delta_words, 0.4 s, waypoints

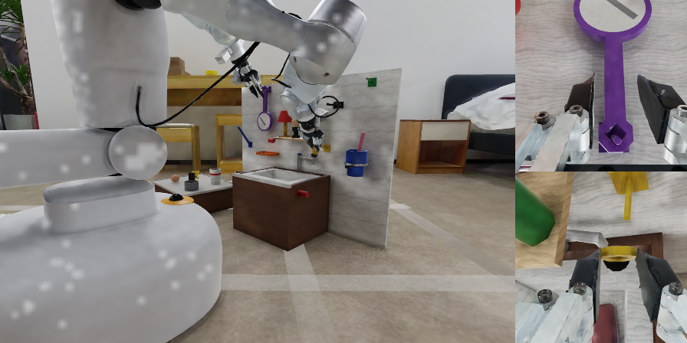R 213 108 1035, 32 66 68, 69 32 -64, 24. L 10 -99 1258, 46 77 45, -70 0 72, 31. Camera 448, 0 18 98, 100 0 0

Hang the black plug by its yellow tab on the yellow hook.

R right 9 up 12 near 2 tipaway 1 cw 1 close 17 L tipaway 0 close 1
